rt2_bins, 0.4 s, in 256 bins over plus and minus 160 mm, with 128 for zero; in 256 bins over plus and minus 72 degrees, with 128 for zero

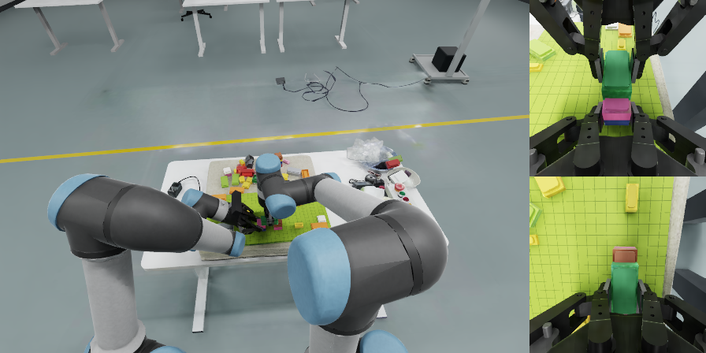R 474 -19 118, 1 0 -100, -100 -2 -1, 30. L 473 26 85, 2 -77 -64, -100 -3 1, 30. Camera -100 12 946, 69 -2 -72, -6 -100 -3

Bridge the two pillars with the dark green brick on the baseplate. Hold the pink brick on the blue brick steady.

0 129 129 129 128 127 128 106 128 128 128 128 128 128 106
